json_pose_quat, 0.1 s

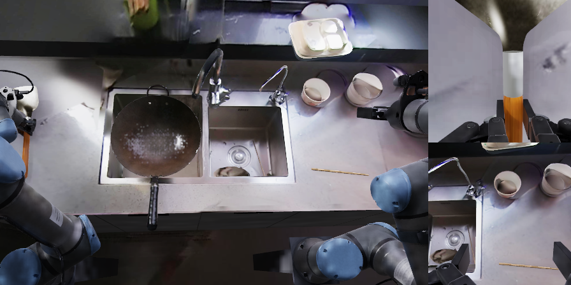R 379 -516 639, 50 0 -87, -1 -100 0, 87. L 490 602 230, 1 0 -100, 9 -100 0, 21. Camera 0 0 1396, 36 -9 -93, -4 -100 8
{"right": {"position": [0.379, -0.516, 0.639], "rotation": [0.000, -0.966, 0.007, -0.257], "gripper": 0.087}, "left": {"position": [0.490, 0.602, 0.230], "rotation": [0.002, -0.999, -0.045, -0.003], "gripper": 0.021}}

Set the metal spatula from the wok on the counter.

{"left": {"position": [0.490, 0.602, 0.228], "gripper": 0.000}}
